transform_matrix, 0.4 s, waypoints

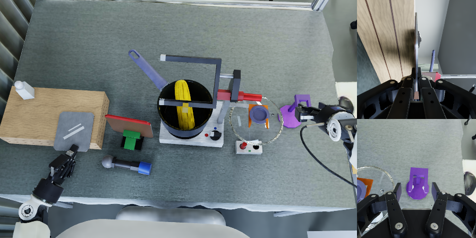R 483 -411 174, 62 4 -79, 9 -100 1, 59. L 354 297 80, 92 -40 0, -1 0 100, 5. Camera 122 -36 988, 36 1 -93, 4 -100 0
right matrix: 0.783 0.089 0.616 0.483 0.079 -0.996 0.044 -0.411 0.617 0.014 -0.787 0.174; gripper: 0.059
left matrix: 0.403 -0.007 0.915 0.354 0.915 -0.004 -0.403 0.297 0.006 1.000 0.005 0.080; gripper: 0.005

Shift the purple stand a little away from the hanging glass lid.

right matrix: 0.787 0.043 0.615 0.507 0.037 -0.999 0.022 -0.418 0.615 0.005 -0.788 0.153; gripper: 0.060
left matrix: 0.403 -0.007 0.915 0.354 0.915 -0.003 -0.403 0.296 0.006 1.000 0.005 0.080; gripper: 0.000
